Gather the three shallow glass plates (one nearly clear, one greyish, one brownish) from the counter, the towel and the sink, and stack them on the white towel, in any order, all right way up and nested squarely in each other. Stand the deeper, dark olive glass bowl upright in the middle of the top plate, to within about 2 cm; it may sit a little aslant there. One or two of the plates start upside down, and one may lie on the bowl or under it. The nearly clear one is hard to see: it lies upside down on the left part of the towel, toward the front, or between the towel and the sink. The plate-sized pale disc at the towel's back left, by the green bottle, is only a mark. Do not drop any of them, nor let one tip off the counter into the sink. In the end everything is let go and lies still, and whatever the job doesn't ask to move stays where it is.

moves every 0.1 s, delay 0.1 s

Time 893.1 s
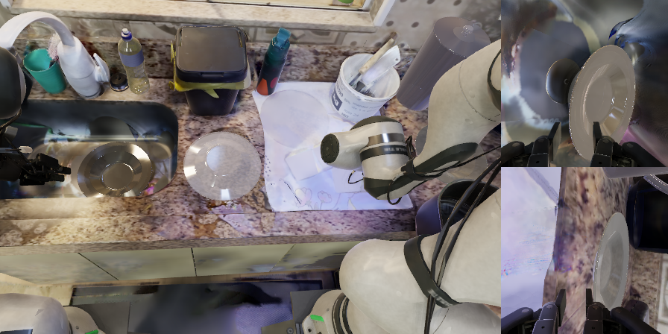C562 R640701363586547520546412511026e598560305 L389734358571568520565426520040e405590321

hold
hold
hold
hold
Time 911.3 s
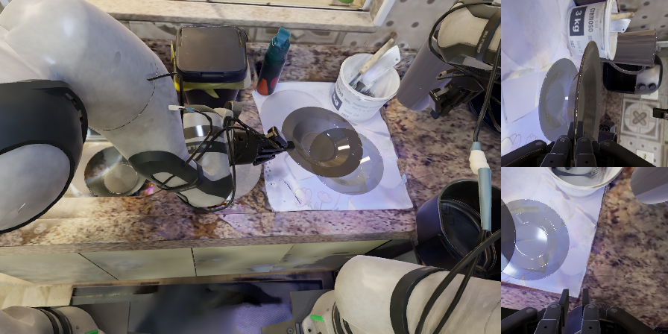C562 R625644363510599502595490530019e576540256 L547675356590533529531406512005e449555286

L552522505500500504496
L552525505500500504496
L548527505501500504496
L536524505501500504496
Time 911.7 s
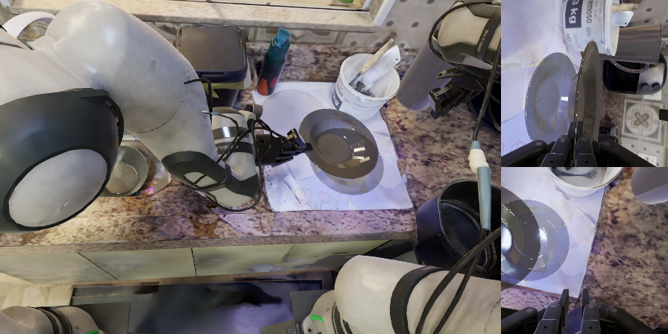C562 R625644363510599502595490530019e576540256 L559677357590533529531406512005e454559289

L530524505501500504496
L525522504500500504496
L524520504500500504496
L523519502500500504496
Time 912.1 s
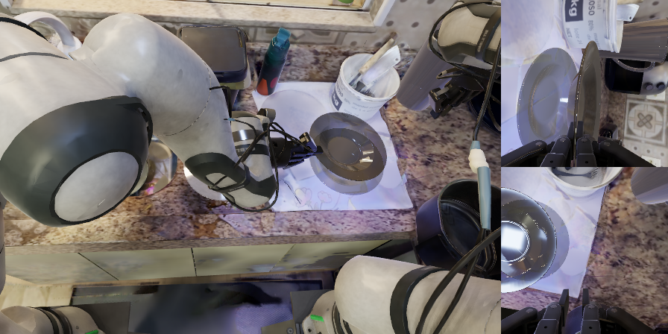C562 R625644363510599502595490530019e576540256 L566681358590533529531406512005e459564292

L521517501501500504496
L519516501501500504496
L518516500501500504496
L517516500500500504496
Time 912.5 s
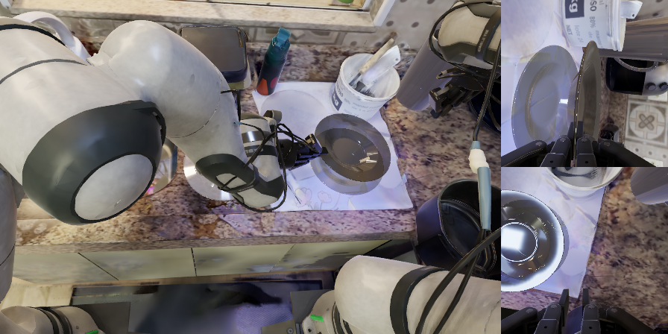C562 R625644363510599502595490530019e576540256 L570683358590533529531406512005e461567293

L517516500500500504496
L514515500500500503496
R500502499 L512513500500500503496
R500502499 L509512500501500504496
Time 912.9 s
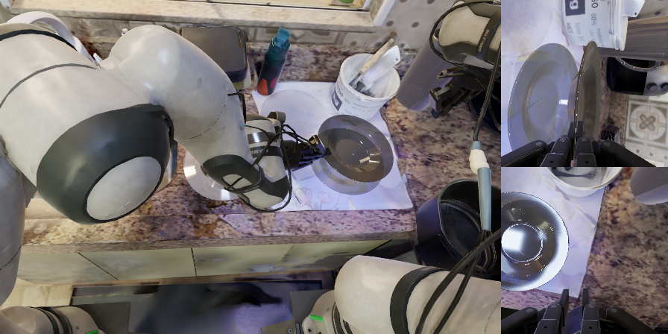C562 R625644363510599502595490530019e576540256 L572685359590533529531406512005e463569294

L508511499501500504496
L508510499501500504496
L507510498500500504496
L507509498500500503496
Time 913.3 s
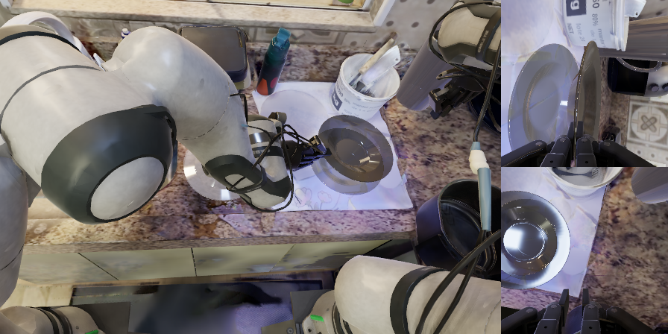C562 R625644363510599502595490530019e576540256 L573686359589534530532406512005e463569294

L505507499
L502504501
L499502502
L498500503
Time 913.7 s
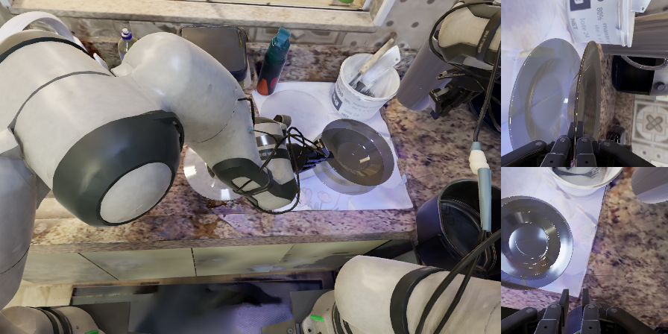C562 R625644363510599502595490530019e576540255 L575688358588536529534407512005e465571294

L498498502
L498498501
L499498499
L499498499
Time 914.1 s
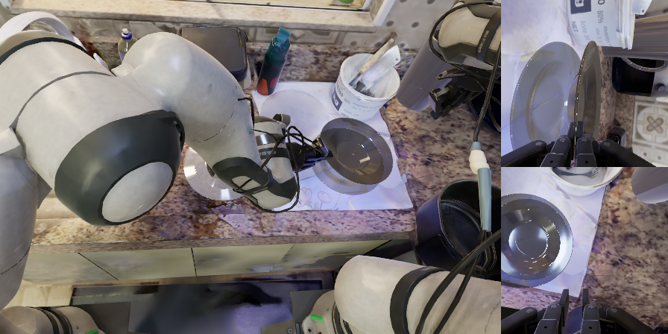C562 R625644363510599502595490530019e576540255 L575688359588536530534407512005e465571295

L499498498
L499498498
L499498498
L499498498
L497508499
L494518499
L494524499
L495527499
L498525499
L501522500
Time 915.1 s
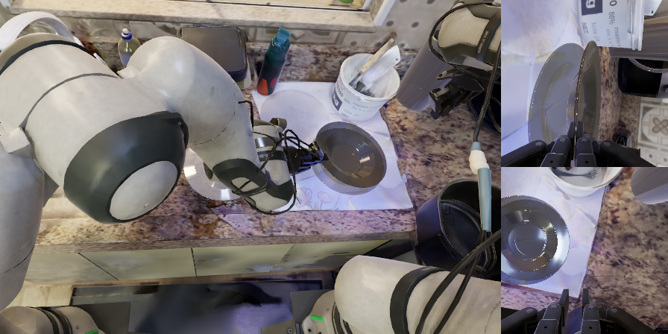C562 R625644363510599503595490530019e576540255 L573693358587538530536408513005e466573296

L503515501
L504509501
L503508501
L502508501
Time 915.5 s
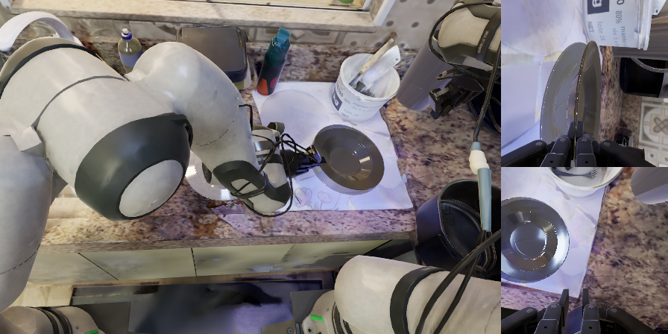C562 R625644363510599503595490530019e576540255 L572696358588537530535407512005e467575297

L502508501501501499515
L502508501501501499515
L502507501500501499513
L501506500
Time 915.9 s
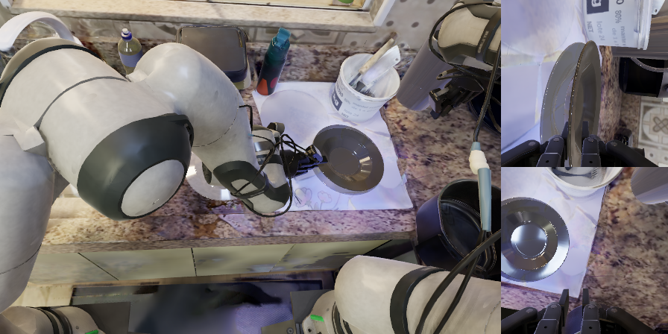C562 R625644363510599503595490530019e576540255 L573697358588536530534407512018e467576297

L501504500
hold
hold
hold
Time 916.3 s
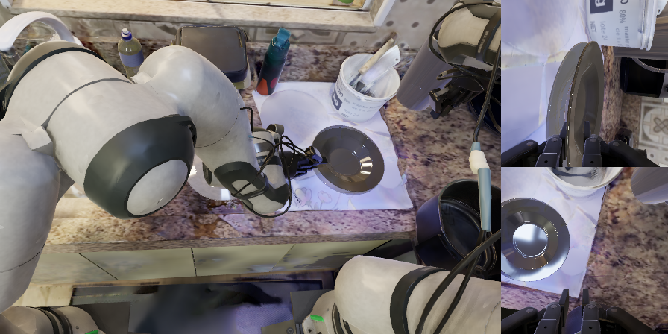C562 R625644363510599503595490530019e576540255 L573698359588536530534407512019e468577298

hold
L500499498
L499499498
hold
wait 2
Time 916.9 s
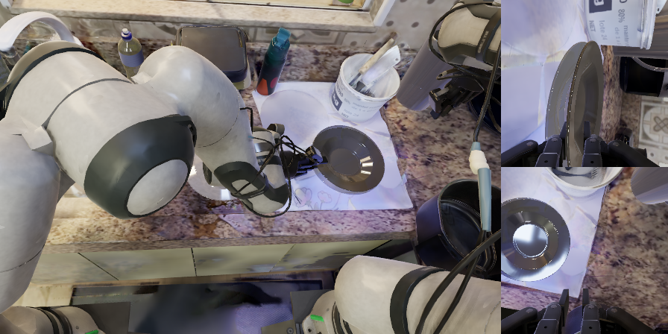C562 R625644363510599503595490530019e576540255 L573698359589536530534407511019e468577298

L492499497
L485499495
L477499492
L471498490
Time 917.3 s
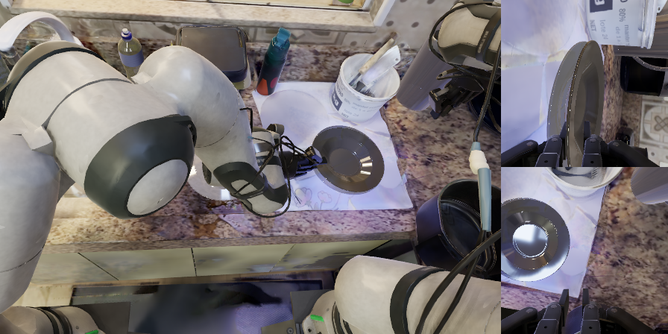C562 R625644363510599503595490530019e576540255 L572699358588536529534407511019e467577298

L467495489
L464496488
L460494486499499504500
L458491485499500507500
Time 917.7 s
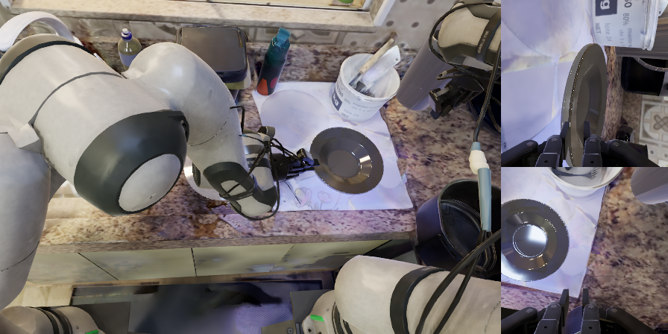C562 R625644363510599503595490530019e576540255 L565699356588537529534407513019e465573297

L457487485498500511500
L455485485496500514500
L457478490494499519500
L460471495492499522500
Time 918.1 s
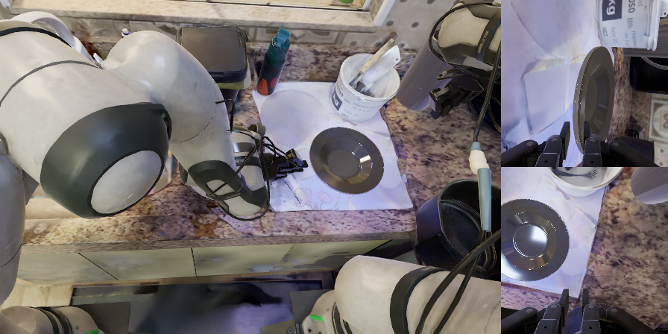C562 R625644363510599503595490530019e576540255 L557697354585545528543411513019e461568294

L460474502492501524500
L459480506493503525500
L456491511493504525500
L454500515494504525500
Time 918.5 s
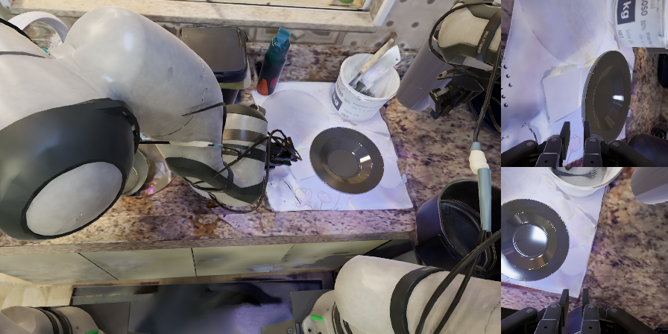C562 R625644363510599503595490530019e576540255 L547690355573565520563424515019e456560288

L455505515494503523482
L458507511495503521482
L463506506495502518485
L471503501497499512495
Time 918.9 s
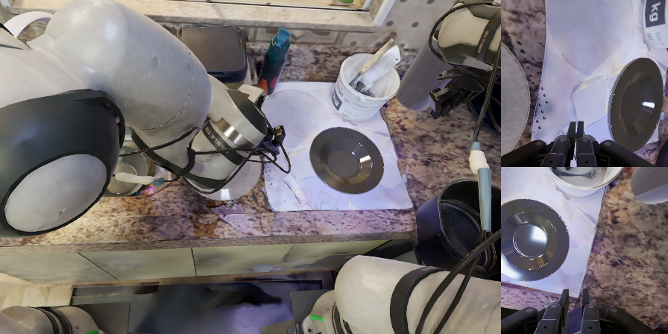C562 R625644363510599503595490530019e576540255 L537691361558581512580441513003e454559288

L476501498497499510500
L480501494497500508500
L482500494496501508500
L482500494496501507500
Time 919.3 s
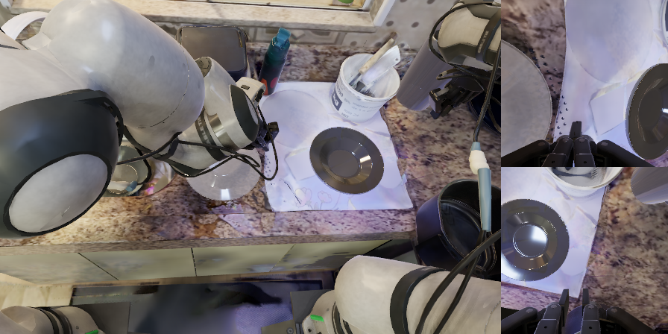C562 R625644363510599503595490530019e576540255 L531692364548587509586451512001e454558287

L483500495496500507500
L483500495497500506500
L484500495497500506500
L487499494497500505500
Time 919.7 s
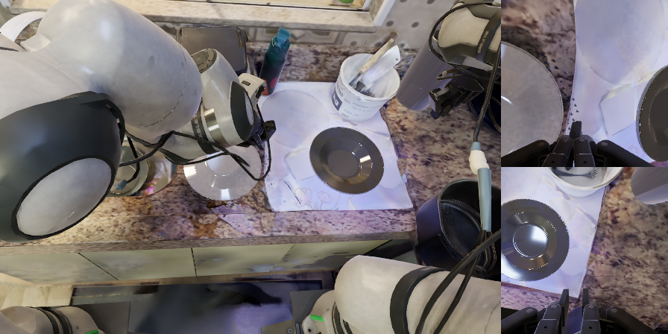C562 R625644363510599503595490530019e576540255 L528692365543590507589457510001e454558287

L489499493497499503500
L492498492497499502500
L494499492497499501500
L494499492
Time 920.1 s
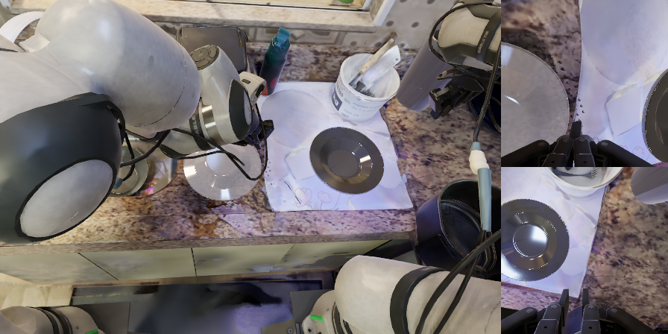C562 R625644363510599503595490530019e576540255 L526692365541591506591459510001e454558286

L495498493
L495498494
L496498495
L497499496
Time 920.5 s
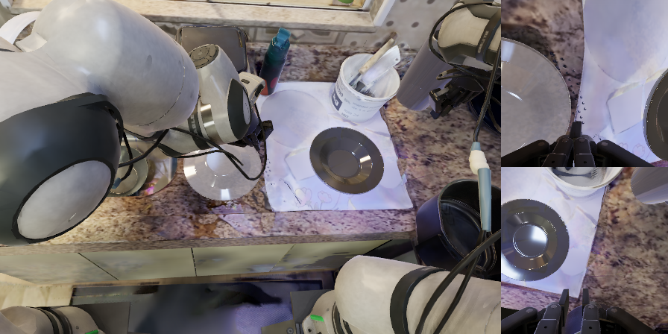C562 R625644363510599503595490530019e576540255 L525692364540591505591459512001e454557286

L498500497
hold
hold
hold
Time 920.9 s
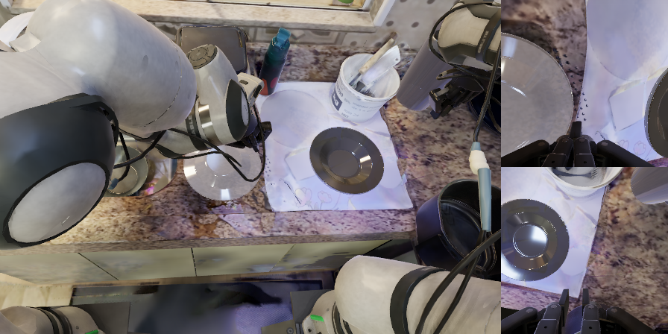C562 R625644363510599503595490530019e576540255 L525692363540591504591460512001e453557285

hold
hold
hold
L501500502
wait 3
L502510502
L503519503
L504529504
L505536505
L507539508
